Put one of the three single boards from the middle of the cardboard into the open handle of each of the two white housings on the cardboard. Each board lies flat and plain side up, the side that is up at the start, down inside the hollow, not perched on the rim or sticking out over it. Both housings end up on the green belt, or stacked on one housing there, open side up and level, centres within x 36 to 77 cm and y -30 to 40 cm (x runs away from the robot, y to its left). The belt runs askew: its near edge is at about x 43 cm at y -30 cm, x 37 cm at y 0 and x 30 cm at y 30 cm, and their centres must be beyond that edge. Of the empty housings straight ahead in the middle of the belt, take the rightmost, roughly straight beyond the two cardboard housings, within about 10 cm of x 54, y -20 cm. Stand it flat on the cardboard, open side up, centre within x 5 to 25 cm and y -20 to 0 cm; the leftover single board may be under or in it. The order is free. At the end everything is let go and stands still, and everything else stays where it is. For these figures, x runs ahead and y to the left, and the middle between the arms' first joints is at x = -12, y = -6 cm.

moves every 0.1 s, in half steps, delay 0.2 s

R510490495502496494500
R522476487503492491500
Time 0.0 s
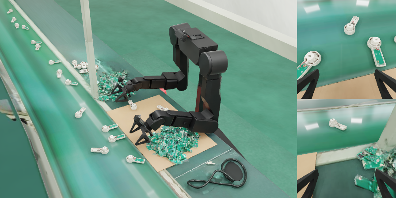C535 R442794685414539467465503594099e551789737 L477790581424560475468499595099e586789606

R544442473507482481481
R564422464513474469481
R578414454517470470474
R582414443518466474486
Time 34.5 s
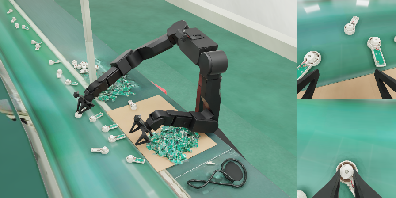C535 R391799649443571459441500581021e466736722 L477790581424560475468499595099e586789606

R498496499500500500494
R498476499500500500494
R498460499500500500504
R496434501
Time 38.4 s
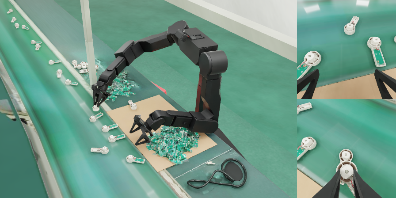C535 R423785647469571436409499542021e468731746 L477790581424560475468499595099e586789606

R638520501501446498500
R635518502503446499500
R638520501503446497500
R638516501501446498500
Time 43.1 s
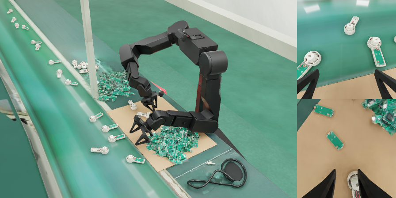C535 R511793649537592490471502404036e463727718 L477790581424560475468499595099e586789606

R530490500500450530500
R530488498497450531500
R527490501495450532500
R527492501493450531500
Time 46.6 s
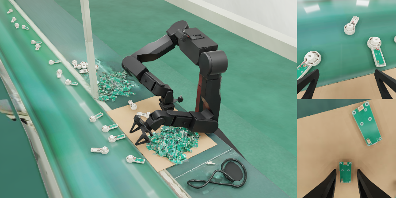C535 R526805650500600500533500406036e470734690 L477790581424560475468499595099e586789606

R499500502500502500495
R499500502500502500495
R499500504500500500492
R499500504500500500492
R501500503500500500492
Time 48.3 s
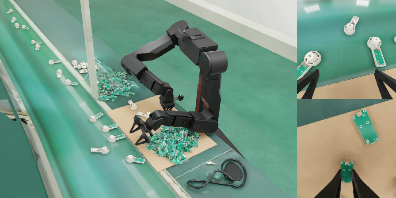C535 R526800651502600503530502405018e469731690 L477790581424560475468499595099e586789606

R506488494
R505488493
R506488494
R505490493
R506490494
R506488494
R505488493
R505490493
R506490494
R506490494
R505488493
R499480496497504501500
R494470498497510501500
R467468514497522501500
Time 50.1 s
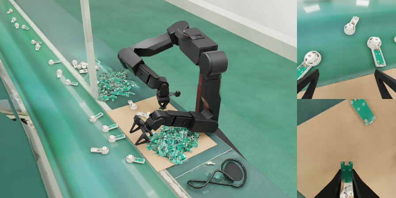C535 R519794654501600501509501400018e464722699 L477790581424560475468499595099e586789606

R422490540499550502500
R423488538497550501500
R422488534497550501500
R420488533499552502500e501468581
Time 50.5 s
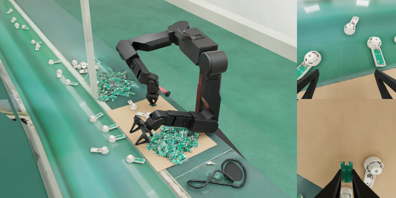C535 R503794663501600501470501405018e460717719 L477790581424560475468499595099e586789606

R416488531499552504500e503466573
R412486532498552506500
R412488536501554504500
R416490533499552504500
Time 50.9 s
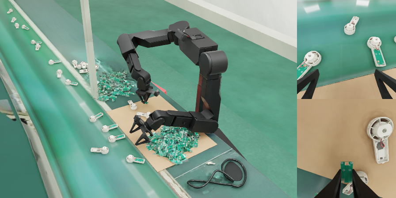C535 R489793671501600501438502422018e461714735 L477790581424560475468499595099e586789606

R415490529499550504500
R429494525499542502500
R438498520499534504500
R463502508497522503500
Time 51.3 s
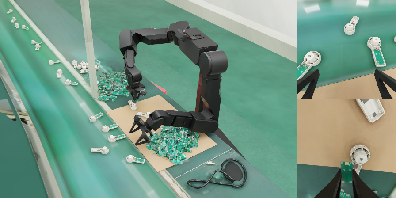C535 R477794677501600502417502444018e463712745 L477790581424560475468499595099e586789606

R477506505497514501500
R492504499500506500500
R496502499
R497496497
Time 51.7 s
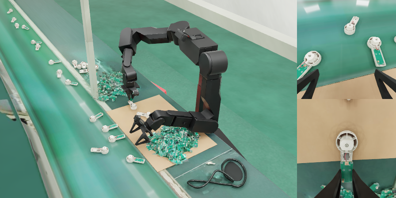C535 R471795680500600501410501456018e464711749 L477790581424560475468499595099e586789606

R499496496
R497496497
R499496496
R499496496
R499496496
R499496496
R499496496
R499496496
R499496496
R499498497
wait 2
R500504500
R501510504
R501510504
R502514507
R501518509500502500500
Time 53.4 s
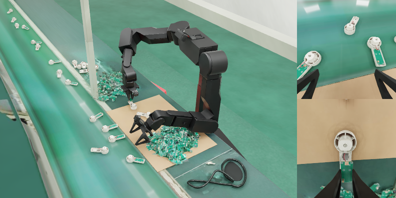C535 R470795680500600500410500456018e464712749 L477790581424560475468499595099e586789606

R501520509
R500522511
R498516510
R498510510
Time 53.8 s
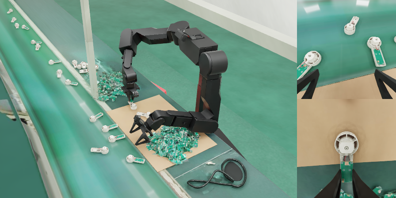C535 R471797680500600500410500457018e465713749 L477790581424560475468499595099e586789606

R499508508
R499508508
R500506506
R500504506
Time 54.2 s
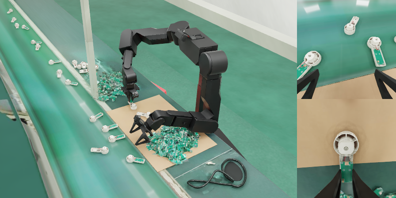C535 R470798680500600500410500457018e465714749 L477790581424560475468499595099e586789606

R500504506
R500504506
R500504506
R500504506
R500504506
R499504504
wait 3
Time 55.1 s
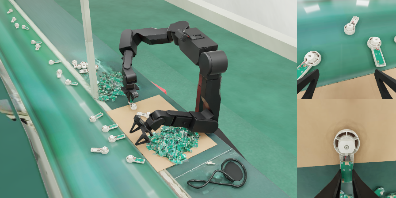C535 R470799681500600500410500457018e465714749 L477790581424560475468499595099e586789606

hold
R503506499
R503512499
R503510497
R501504496
R500498494
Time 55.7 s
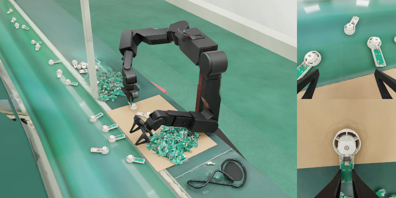C535 R470800681500600500410500457018e465715749 L477790581424560475468499595099e586789606

R503498492
R503498492
R503498492
R503498492
R503498492
R502498494
R502498494
R502498494
R502498494
R501498496
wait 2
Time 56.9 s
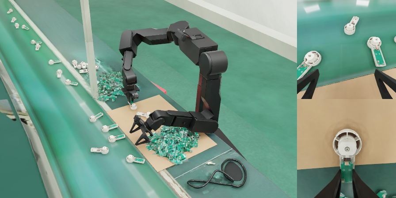C535 R470801681500600501409500458018e465715749 L477790581424560475468499595099e586789606

hold
R499498496
R498496493
R499496496
R499496497
R496498499
R496498499
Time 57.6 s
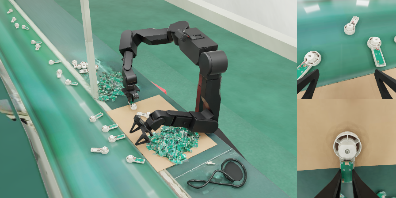C535 R471801680500600501410500457018e465715748 L477790581424560475468499595099e586789606

R496496499
R498496499
R498496499
hold
R496498499
R496498501
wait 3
R498498499500502500519
R498498499500500500519
R500498500500500500513
hold
hold
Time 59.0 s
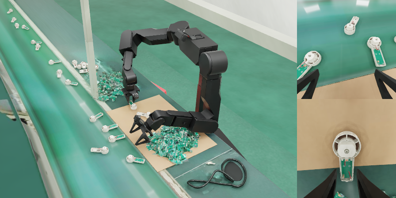C535 R471801680500600501410500457036e465715748 L477790581424560475468499595099e586789606

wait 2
R500496500489500494500
R501494498478500490500
R492490505469504487508
R490492516462506482508
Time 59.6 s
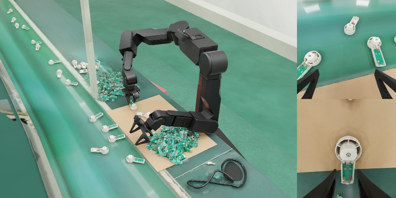C535 R472799677505600492410501455036e466715751 L477790581424560475468499595099e586789606

R491502518471508485505
R491508518484508490500
R496508511493504495500
R493506512
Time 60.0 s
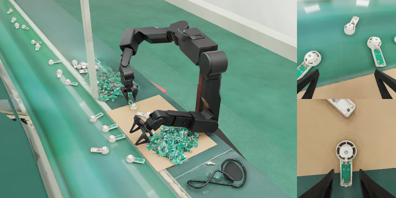C535 R472797677515594469410500457043e469714758 L477790581424560475468499595099e586789606

R493508514
R495508515
R495508515
R495508515
R495508515
R495508515
R496506511
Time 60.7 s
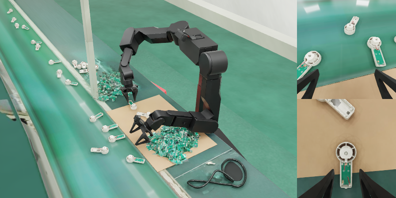C535 R472797677515594469410500457043e469715759 L477790581424560475468499595099e586789606

R499502504
hold
hold
R499512502
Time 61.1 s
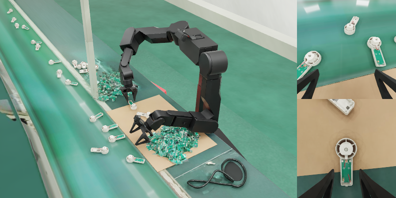C535 R471798678515594469409500458043e470715760 L477790581424560475468499595099e586789606

R499524504
R501532504
R502532501
R503524497
R506518494
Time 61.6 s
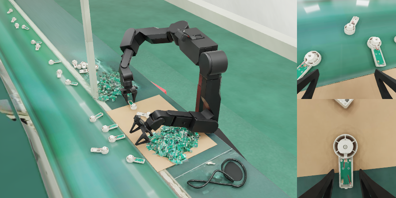C535 R470803680514594469409500459043e470717760 L477790581424560475468499595099e586789606

R508510490501496498495
R508506490501496498495
R508504490500496500490
R508502490500496500490
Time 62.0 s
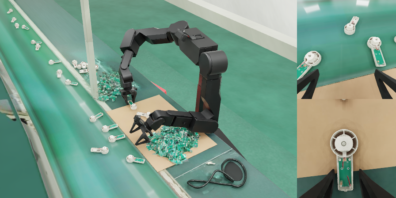C535 R470805681514594469409500459038e470718759 L477790581424560475468499595099e586789606

R510502489501496498490
R510502489499496497490
R509500488498496499490
R509502488501498498490
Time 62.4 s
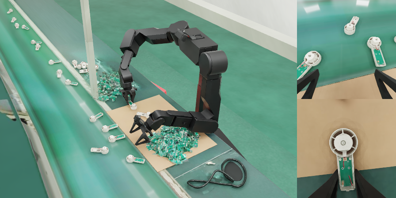C535 R470805681513594469409500459027e470718759 L477790581424560475468499595099e586789606

R508502490501496498490
R510502489498496499495
R508500490500498500495
R510482489501496498495
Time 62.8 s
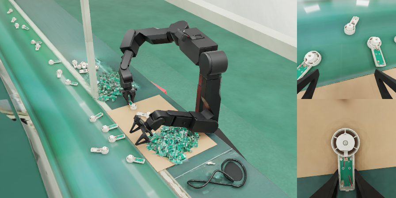C535 R470805681514594469409500459026e470718759 L477790581424560475468499595099e586789606

R510464489499496497505
R506440489
R500418487
R493436491496498505500
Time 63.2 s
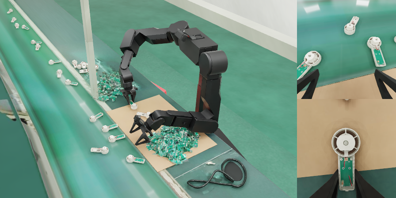C535 R471803681516594471409503459026e470717760 L477790581424560475468499595099e586789606

R495466490496496505500
R502488494
R502490494
R502490494
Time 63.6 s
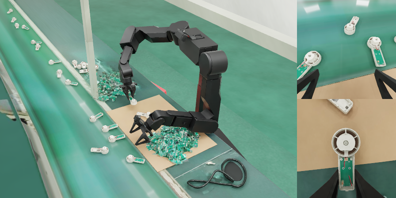C535 R470795680515594470409501459026e470713761 L477790581424560475468499595099e586789606

R502490494
R502490494
R502490494
R502490494
R499492496
R497494497
hold
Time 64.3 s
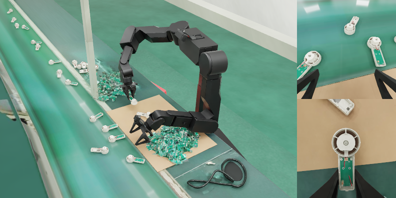C535 R471794680515594469409500458026e470713761 L477790581424560475468499595099e586789606

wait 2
R491488497500506500500
R479476493500514500500
R442476485499532502500
R409482480499546502500
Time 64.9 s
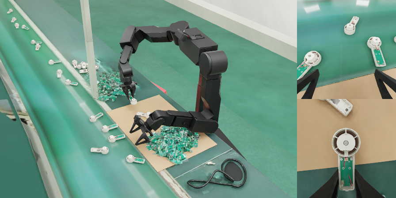C535 R470793679514594470408501460026e470712761 L477790581424560475468499595099e586789606

R381492476499554502500
R368498471501558503500
R371498464499556502500
R375496463499556504500e486530457
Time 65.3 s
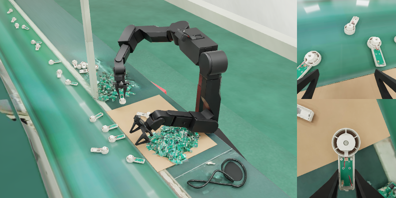C535 R454791677504594467400502492026e469711760 L477790581424560475468499595099e586789606

R373498469499558502500e485534452
R385506465496558499500
R409540476501550496500
R423552477499546496500
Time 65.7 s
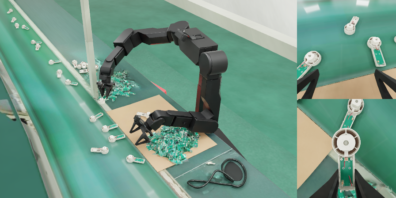C535 R428787671487594467405498532026e466714752 L477790581424560475468499595099e586789606

R448568485499540496500
R469578491499536496500
R493578495502522494500
R504570495502510494500
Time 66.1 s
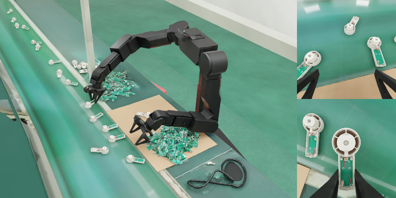C535 R412794667477593472419498559026e464720741 L477790581424560475468499595099e586789606

R506548496499504496500e508538484
R507538498e508532490
R510530497
R508522495
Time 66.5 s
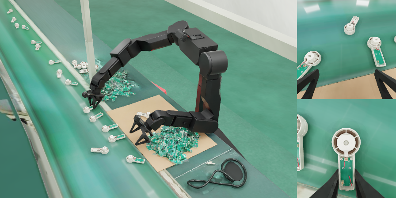C535 R411802667477594474424499564025e464725737 L477790581424560475468499595099e586789606

R510514491
R509514493
R509514493
R509514493
R509514493
R509514493
R508514495
R508512496
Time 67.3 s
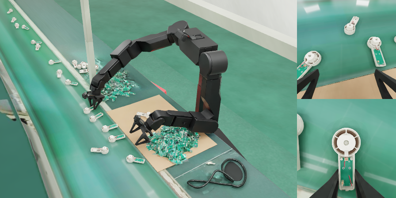C535 R411804667477594474424500565025e464727737 L477790581424560475468499595099e586789606

R507512498
R507512498
R507512498
R507512498
R507512498
R507512498
R507512498
R507512498
R507510498
R507514498
R507518498
R509518499503500499519
R508518501503500499519
R508518501503500499513
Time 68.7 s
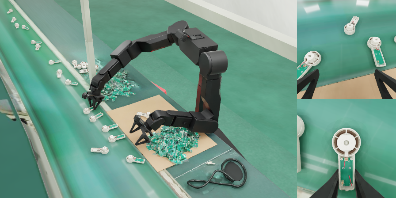C535 R411804667477594474424500565028e464727737 L477790581424560475468499595099e586789606

R505518510
R504518512
R504518512
R505518510
R504504512
R504488512
R515450512
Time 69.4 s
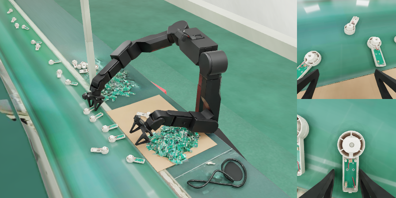C535 R411804665477594473424500565042e464727736 L477790581424560475468499595099e586789606

R523414508
R532400505
R535392498494498506500
R536418496494496504500
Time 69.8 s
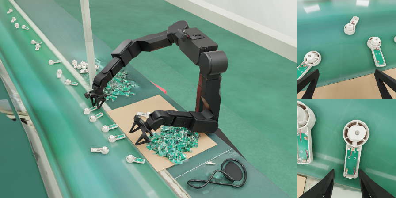C535 R417799667480595478425500566042e465726740 L477790581424560475468499595099e586789606

R530446498497496503500e507490532
R509466505e505496521
R495474507
R496494516
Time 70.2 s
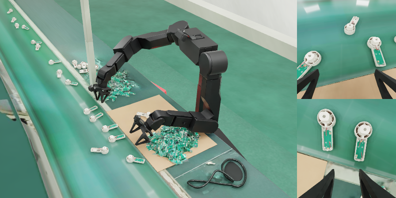C535 R423788665479595475424500565042e465722745 L477790581424560475468499595099e586789606

R496496518
R496496518
R496496518
R498496518
R497496514
R501496504
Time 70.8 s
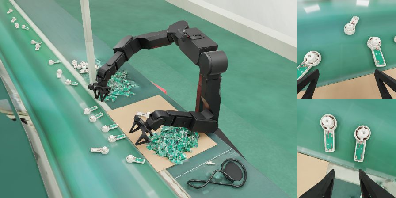C535 R423786665478594474424500565042e465722746 L477790581424560475468499595099e586789606

R502496501
R501496503
R499496502
R499496502
R499496502
R499496502
R499496502
R499496502
R499496502
R499496502
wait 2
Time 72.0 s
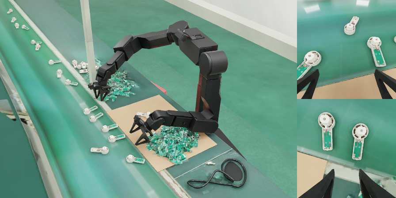C535 R423786666478594475424500565042e466722747 L477790581424560475468499595099e586789606

hold
hold
hold
hold
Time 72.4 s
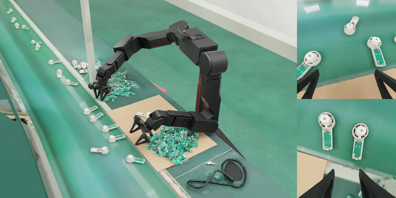C535 R423786666478594475424500565042e466722747 L477790581424560475468499595099e586789606

hold
hold
hold
hold
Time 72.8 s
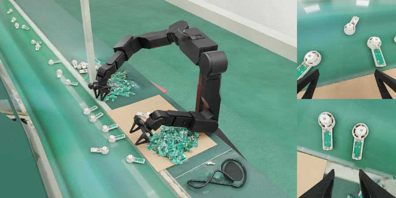C535 R423786666478594475424500565042e466722747 L477790581424560475468499595099e586789606

hold
hold
hold
hold
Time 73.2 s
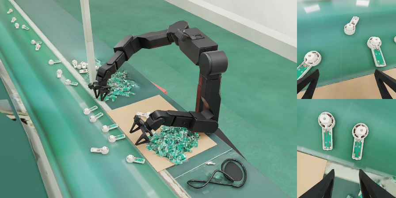C535 R423786666478594475424500565042e466722747 L477790581424560475468499595099e586789606

done
